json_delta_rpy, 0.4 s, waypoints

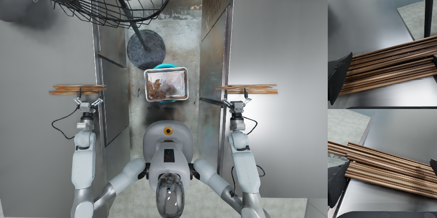R 537 -381 807, 95 -4 -30, 6 -95 30, 92. L 539 476 807, 95 1 -31, -7 -96 -27, 92. Camera 530 20 1600, -14 2 -99, 0 -100 -2

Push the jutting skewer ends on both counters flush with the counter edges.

{"right": {"position": {"x": 0.1, "y": 40.0, "z": 0.0}, "rotation": {"roll": -0.2, "pitch": -0.5, "yaw": -0.5}}, "left": {"position": {"x": -0.1, "y": -40.0, "z": 0.0}, "rotation": {"roll": 0.4, "pitch": -0.2, "yaw": 1.1}}}
